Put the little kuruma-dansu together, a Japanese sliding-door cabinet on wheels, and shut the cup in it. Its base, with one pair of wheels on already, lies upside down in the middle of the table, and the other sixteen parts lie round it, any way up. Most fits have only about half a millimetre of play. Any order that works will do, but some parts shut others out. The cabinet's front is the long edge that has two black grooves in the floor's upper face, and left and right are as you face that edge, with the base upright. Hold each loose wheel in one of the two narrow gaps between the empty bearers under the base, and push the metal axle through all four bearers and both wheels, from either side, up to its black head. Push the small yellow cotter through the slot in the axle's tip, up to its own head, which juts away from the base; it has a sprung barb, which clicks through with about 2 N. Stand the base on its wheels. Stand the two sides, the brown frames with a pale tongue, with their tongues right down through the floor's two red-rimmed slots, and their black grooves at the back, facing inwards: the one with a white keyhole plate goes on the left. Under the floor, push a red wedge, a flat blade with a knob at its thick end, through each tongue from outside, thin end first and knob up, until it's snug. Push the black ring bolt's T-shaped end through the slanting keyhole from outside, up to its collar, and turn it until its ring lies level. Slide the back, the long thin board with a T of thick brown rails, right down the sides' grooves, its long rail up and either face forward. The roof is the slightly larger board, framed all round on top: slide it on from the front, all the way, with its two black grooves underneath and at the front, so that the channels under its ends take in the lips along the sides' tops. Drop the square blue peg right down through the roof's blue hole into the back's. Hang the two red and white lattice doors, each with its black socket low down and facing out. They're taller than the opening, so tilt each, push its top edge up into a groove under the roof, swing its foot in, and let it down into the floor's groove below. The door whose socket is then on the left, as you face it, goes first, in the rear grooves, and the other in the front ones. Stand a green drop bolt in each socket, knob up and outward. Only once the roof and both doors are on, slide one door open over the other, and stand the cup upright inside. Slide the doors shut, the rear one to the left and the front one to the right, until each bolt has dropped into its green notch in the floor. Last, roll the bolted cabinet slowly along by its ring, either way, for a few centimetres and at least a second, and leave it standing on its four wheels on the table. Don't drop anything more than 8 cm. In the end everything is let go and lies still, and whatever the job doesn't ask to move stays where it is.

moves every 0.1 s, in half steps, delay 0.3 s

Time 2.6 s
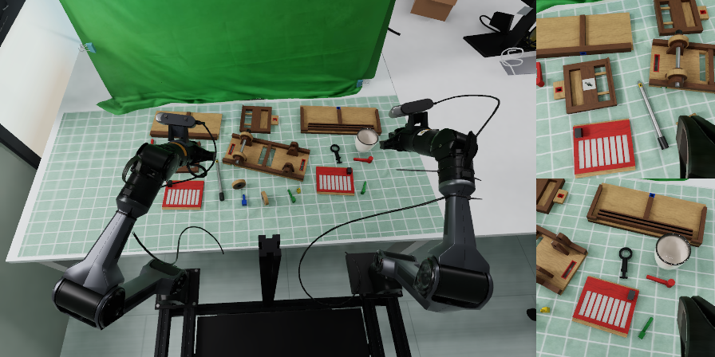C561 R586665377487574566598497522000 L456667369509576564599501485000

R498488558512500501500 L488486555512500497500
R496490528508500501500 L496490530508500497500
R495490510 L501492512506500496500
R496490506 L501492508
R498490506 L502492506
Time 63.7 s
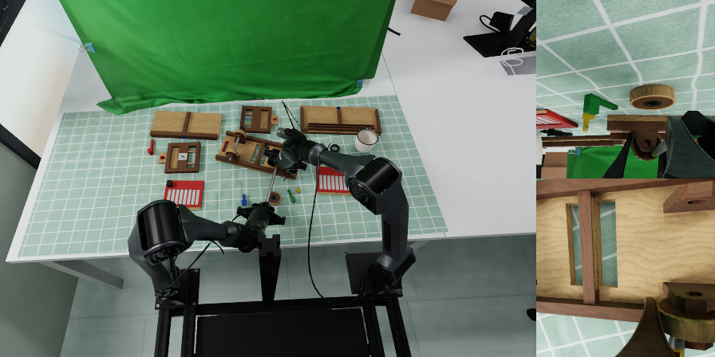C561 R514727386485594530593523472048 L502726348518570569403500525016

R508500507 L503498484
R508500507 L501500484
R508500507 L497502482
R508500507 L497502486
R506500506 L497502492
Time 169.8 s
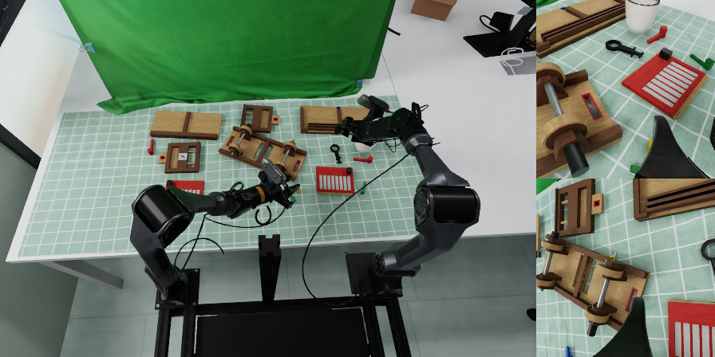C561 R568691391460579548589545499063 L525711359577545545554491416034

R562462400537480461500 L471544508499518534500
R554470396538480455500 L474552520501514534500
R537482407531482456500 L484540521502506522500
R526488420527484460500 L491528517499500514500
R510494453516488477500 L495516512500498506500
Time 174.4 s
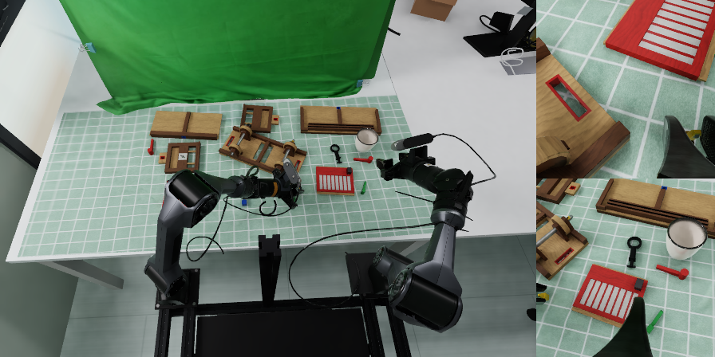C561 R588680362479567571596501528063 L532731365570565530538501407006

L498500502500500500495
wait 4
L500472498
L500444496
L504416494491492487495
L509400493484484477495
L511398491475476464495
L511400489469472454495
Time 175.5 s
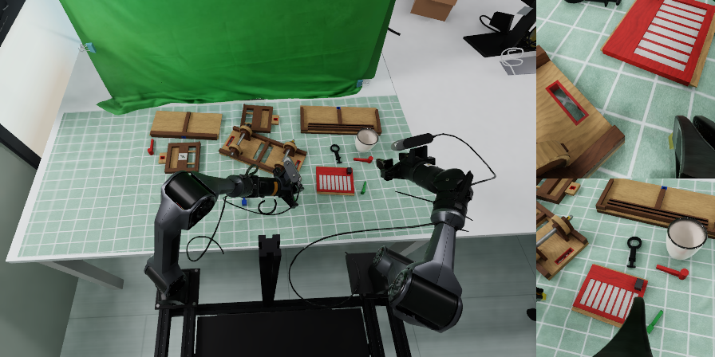C561 R588680362479567571596501528063 L532727365571564529538499407005

L507402487466472447495
L505400488464472443495
L498396494464472441495
L494394500466470441495
R475482514504482496495 L486394505469470439495
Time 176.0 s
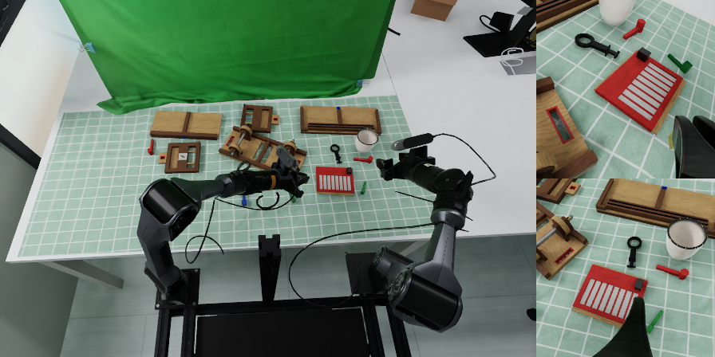C561 R588680362479567571596501528063 L534707363581549532549473417005

R448464526508464495495 L479396508469470439495
R421446534513446491491 L469396512471472438495
R407444537513436491493 L461398513473472438495
R399444530515432491491 L451400516475472438495
R396446526517430491493 L442402520477470438495
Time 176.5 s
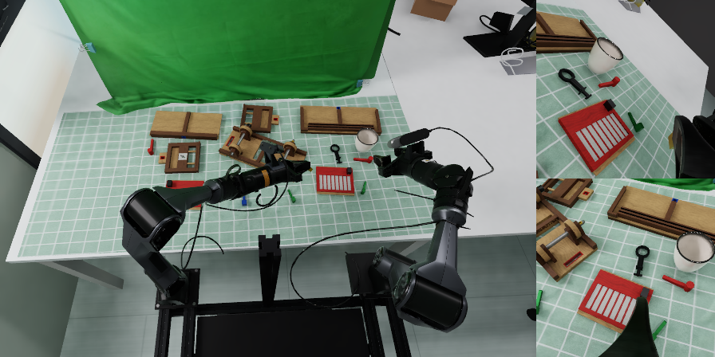C561 R581674366470564571591496542055 L532685364587520544545433441005

R390450518519432491490 L432408523479468438495
R389450511519432491493 L424412524481468438495
R386452501521432494494 L426428520484472445495
R384456495520432496500 L433440515488476453495
R381462485520432498500 L457464509492486471495
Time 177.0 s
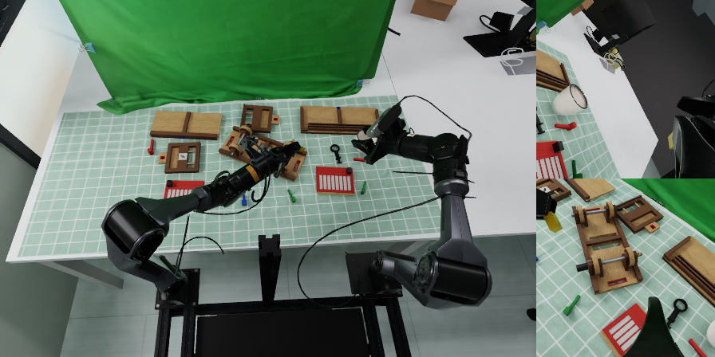C561 R562664371445560559564485575041 L522667368580496560525412460005

R381466479520432498500 L478480502497492486495
R396482474514442499500 L492492499500498494495
R408494473510452499500 L494496498
R443504482504470500500 L496496498
R474506494500486500500 L496496498
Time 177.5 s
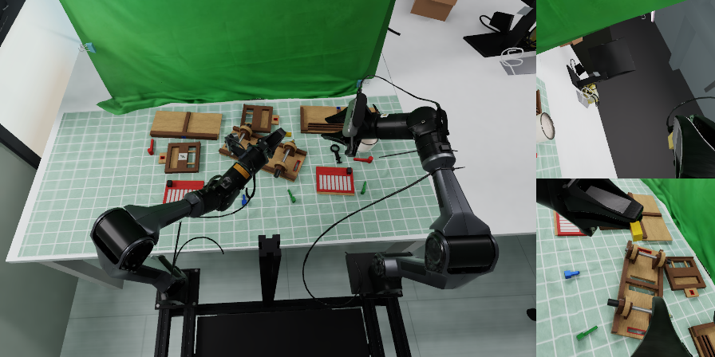C561 R535654369422553533519469593037 L513659371570483570508405469005

R492504501 L496496498
R496504502 L498496500
R498504502 L498498500
R498504502
hold
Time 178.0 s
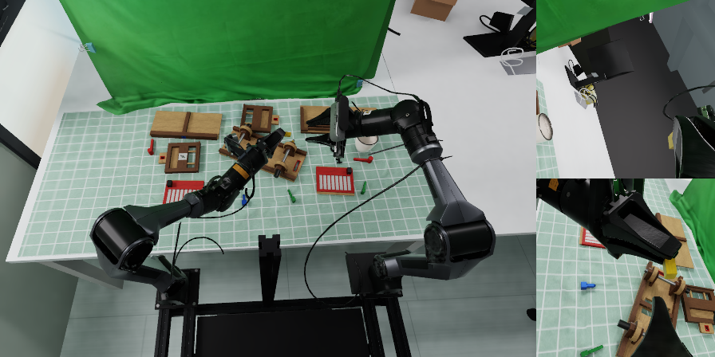C561 R528654366419553525508467594037 L513658371569482570507405468005

hold
hold
hold
hold
R490508503
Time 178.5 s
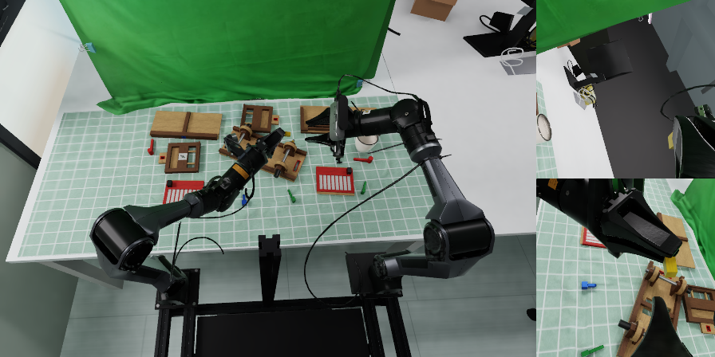C561 R528654367419553524507468594037 L513658371569482570507405468005

R477516506
R469522510
R469524514
R471526518
R475524516
R481522515
R485518513
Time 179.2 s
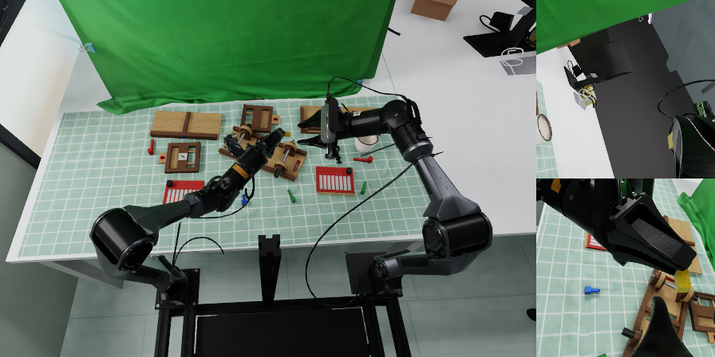C561 R522657367418553522504468595037 L513658371569482570507406468005

R487516511
R487516511502502498500
R493514510
R495512510
R495510510
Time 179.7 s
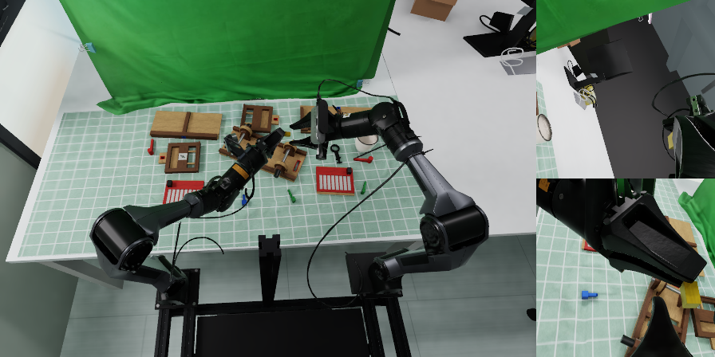C561 R518660368418553522505468595037 L513658371569482570507406468005

R495510510
R495510510
R499508508
R501506508
R502506506
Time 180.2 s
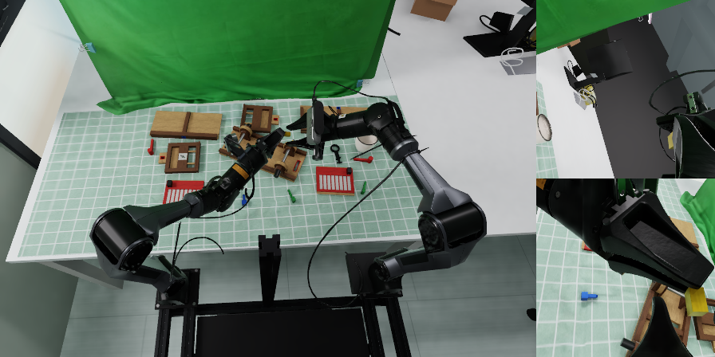C561 R516661368418554521504468595037 L513658371569482570507406468005

R502506506
R504506506
R504506506
R502504502
hold
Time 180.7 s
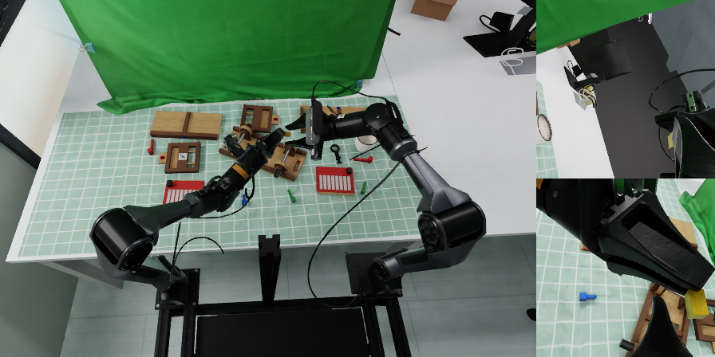C561 R516661369419554522504468595037 L513658371569482570507406468005

hold
hold
hold
R500500500500500500463
R500500500500500500463
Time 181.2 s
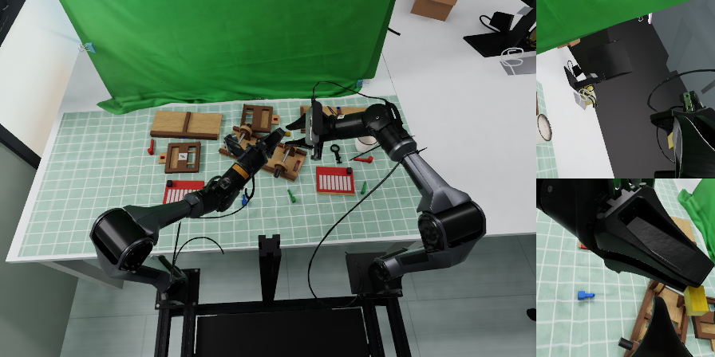C561 R516662369419554523505468595037 L513658371569482570507406468006

R500500500500500500479
R500500498500500500491
R500500498500500500492
R500500498500500500492
hold
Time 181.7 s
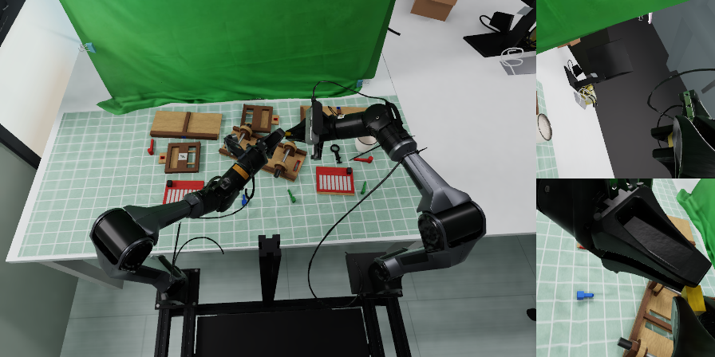C561 R516662370419554523506468594009 L513658371569482570507406468006

hold
hold
hold
L500498500500500500514
L500498500500500500512
L500500500500500500508
R500496502
R500496502
R500496502
R500496502
R500496500
R500496500
R500496502
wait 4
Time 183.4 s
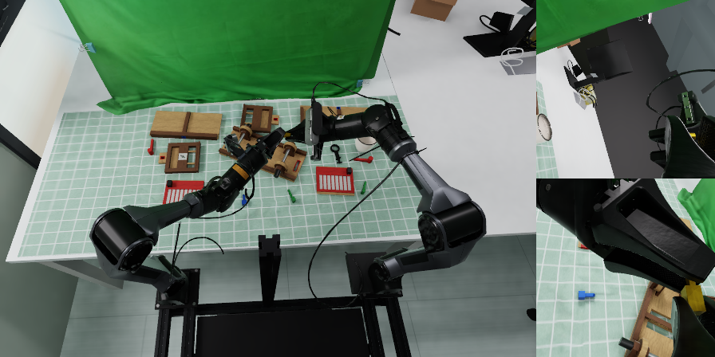C561 R516662369419554523506468595009 L513658370569482570507406468017

L487504487
L474508472
L465512463
L467512465
L472510472
L483506483
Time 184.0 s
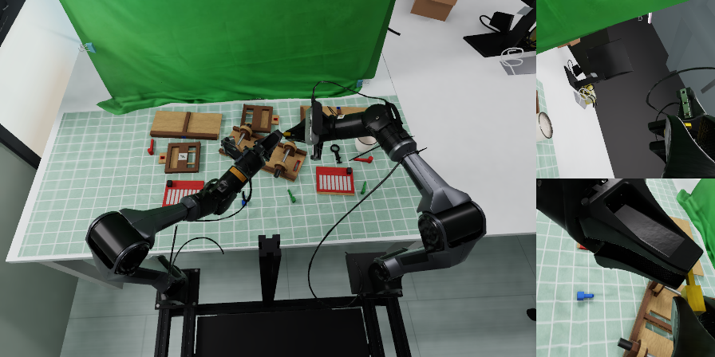C561 R516662370419554523506468594009 L509659367569482570507406468017

L485506485
L485506487
L485506485
L487508485
L487506485
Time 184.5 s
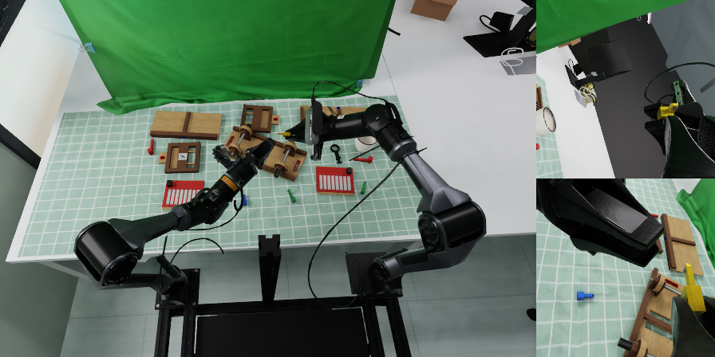C561 R516662370419554523506468594010 L506660363569481570507406468017

L487506485
L491506489
L494506494
L496504496
L498504496
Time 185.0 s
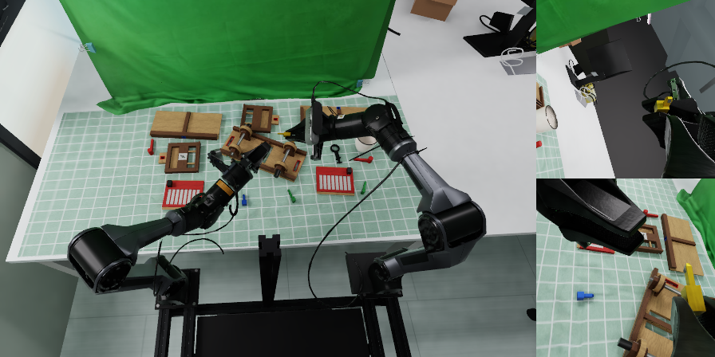C561 R516662370419554523506468594010 L503660360569481570507406468017

L498504498
hold
hold
hold
hold
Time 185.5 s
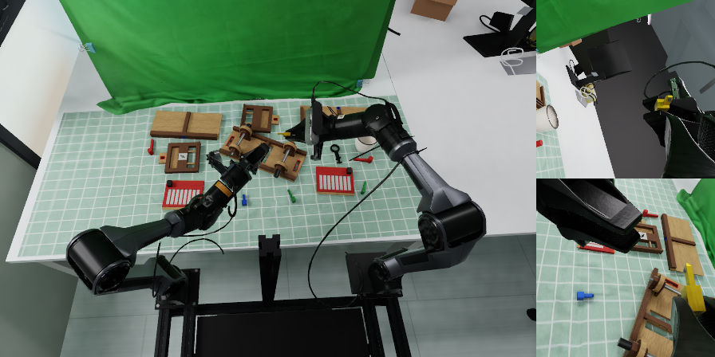C561 R516662370419554523506468594010 L502661360569481570507405468017

hold
hold
R502490522517498485491 L510522501506504521500
R505480544536496471491 L518542501515508541500
R509474565547496460491 L527566510519510560495
R514474577552500456491 L535584519521512570495
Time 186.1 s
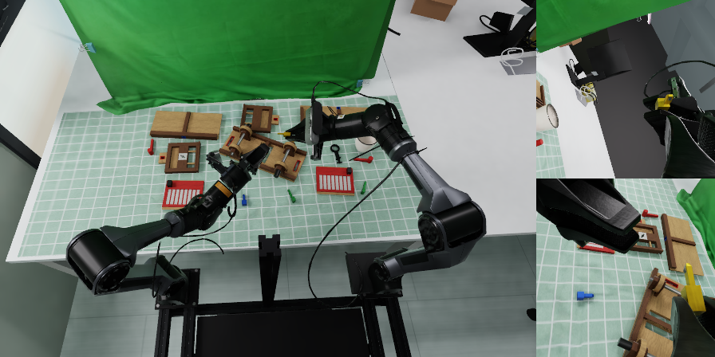C561 R516661370420554524504465594010 L502661360570482569508406467017

R517478588552502456491 L530594526521512572494
R519480592550504454491 L524596530523514572500
R519486594548506452491 L511600535523514572500
R521492596548508452491 L503602536522516574500
R521510596544508447491 L491604539522516574500
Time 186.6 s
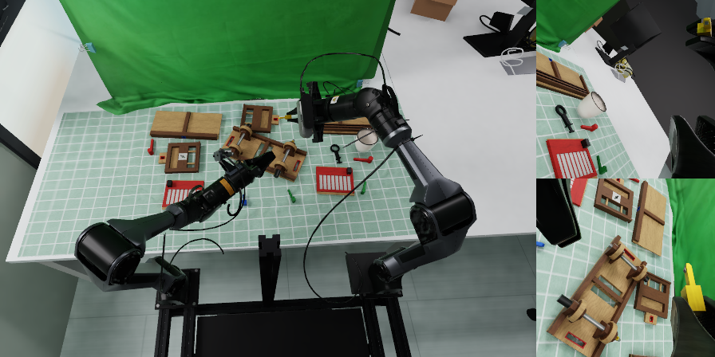C561 R518656384437565542484436575010 L507675363579504561541423451009

R521524598540508445491 L481606541521516572500
R519556590533504442491 L473596538519514564491
R518580582525502440491 L471586536516514557491
R515602563515500441491 L480556525509508537500
R514612549508498444491 L489532517504504520500
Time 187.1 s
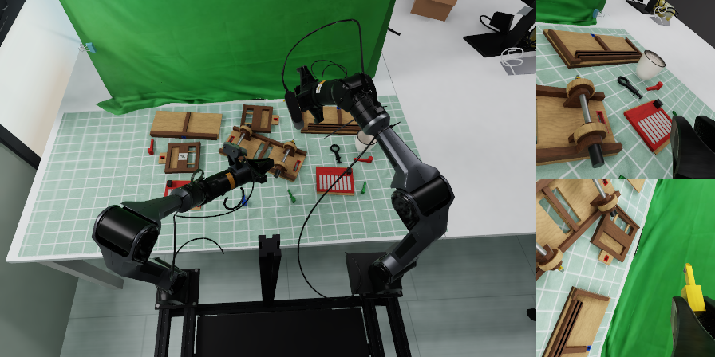C561 R522659401462570561461428558010 L506693368579530554561454436004

R515618535502494448491 L493514510501500510500
R516624525498492450491 L495508510
R515630517498488448491 L495508510
R515630513498486448491 L497506510
R513626509498484450491 L497506508
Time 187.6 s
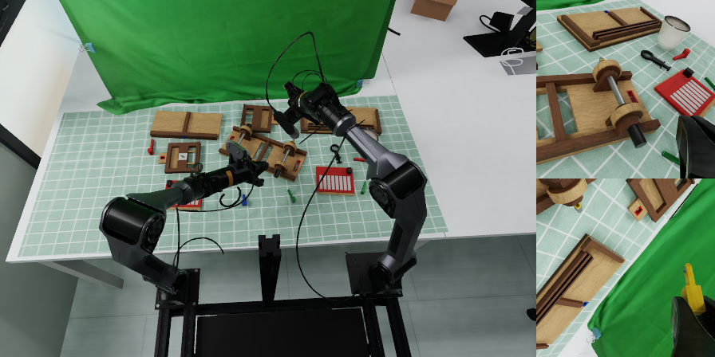C561 R526683411493576564430450552010 L503701371575542551564470429000

R513620507498482454491 L498506506
R508604505499484464491
R504592502500486472491
R500556502501492484491
R498528500500496494491
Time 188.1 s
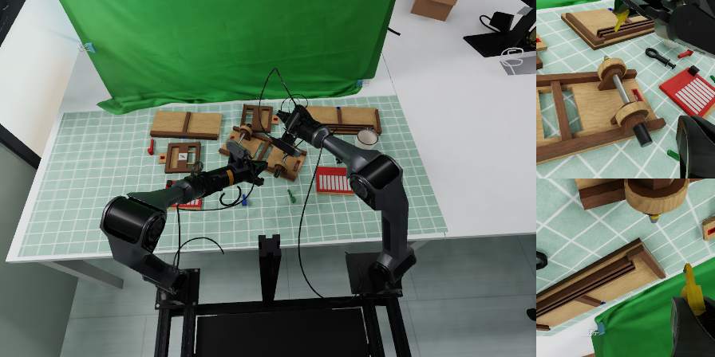C561 R529709412514578562413480544010 L502702372574543551565471430000

R498508500
hold
hold
hold
hold
